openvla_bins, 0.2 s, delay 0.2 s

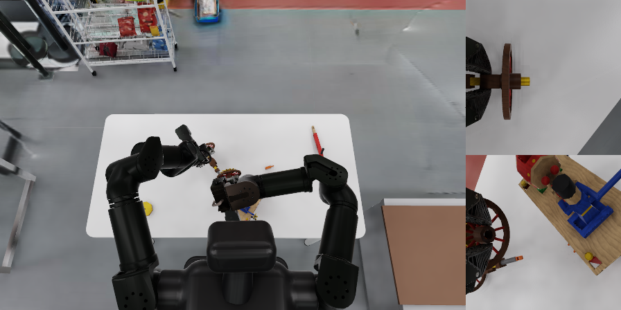R -13 97 1236, 10 -14 99, -95 29 13, 23. L -113 -1 1386, 13 1 99, 83 -55 -10, 18. Camera 1346, -1 -37 -93

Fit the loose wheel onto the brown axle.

124 145 129 135 137 104 0 128 128 128 128 128 128 0
